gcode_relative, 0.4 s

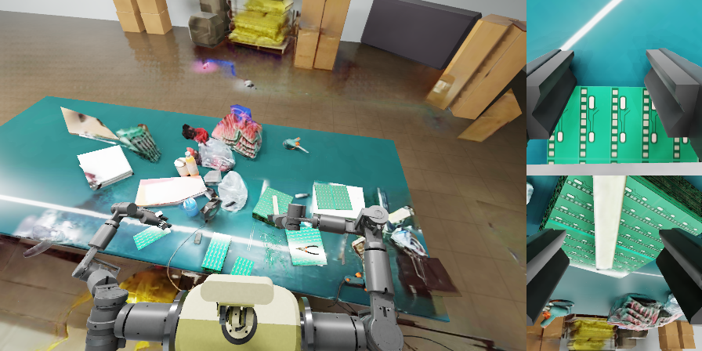R 545 -128 166, 60 12 -79, -19 98 0, 55. L 538 536 15, 28 -32 -90, -75 -66 0, 44. Camera -65 -49 1236, 64 1 -77, 5 -100 2

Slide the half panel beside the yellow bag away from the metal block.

T1 G91 G1 X0.0 Y0.0 Z0.0 A0.0 B0.0 C0.0 S56.5
T2 G91 G1 X-8.4 Y16.5 Z0.4 A-0.1 B-0.2 C3.2 S45.6
